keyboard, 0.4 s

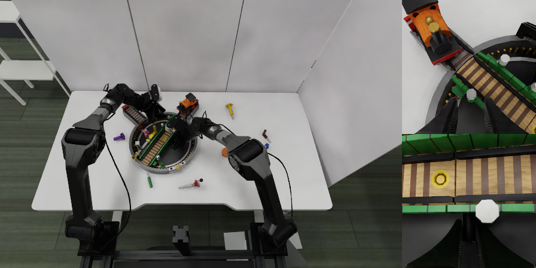R -89 911 495, -51 85 13, 51 17 84, 12. L -145 829 589, 62 77 16, 24 0 -97, 23. Camera 939, 2 86 51, 100 -3 0

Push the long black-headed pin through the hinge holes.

R> a1 z13
